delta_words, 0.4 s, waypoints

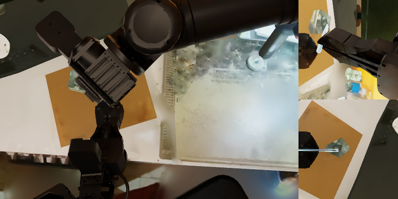R -109 680 239, -20 96 18, 68 1 74, 4. L -87 713 227, 1 35 94, 99 -11 4, 0. Camera 750, 0 95 30, 100 0 0

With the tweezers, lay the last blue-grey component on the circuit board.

R right 2 down 4 away 1 tipaway 0 close 4 L right 1 up 2 tipaway 0
